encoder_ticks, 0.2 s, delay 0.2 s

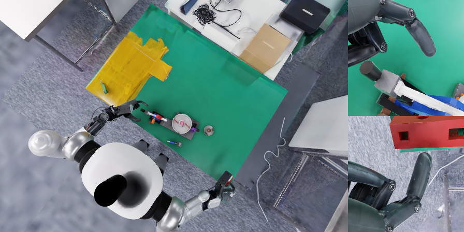R joints 14 0 -29 -95 46 -1 27, 268 -508 45, 41 1 -91, 18 -98 7, 37, tips 80 128 64, 55 134 144, 33 96 74, 11 104 76, -12 113 68. L joints 14 7 -4 -107 -11 -20 5, 304 167 161, 18 -91 -37, -98 -14 -13, 85, tips 61 -107 113, -1 -167 154, -10 -96 73, -31 -98 75, -50 -97 68. Camera 291 -68 1117, 11 7 -99, 59 -80 1
2204,2053,1716,966,2572,2038,2357,37,80,128,64,55,134,144,33,96,74,11,104,76,-12,113,68,2210,2128,2005,834,1920,1815,2103,85,61,-107,113,-1,-167,154,-10,-96,73,-31,-98,75,-50,-97,68

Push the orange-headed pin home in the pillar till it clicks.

2204,2053,1716,966,2572,2038,2357,42,80,128,65,55,134,144,33,96,74,11,104,76,-12,113,68,2217,2118,1977,796,1877,1821,2143,91,61,-108,112,-1,-166,154,-10,-96,73,-31,-98,75,-50,-97,68
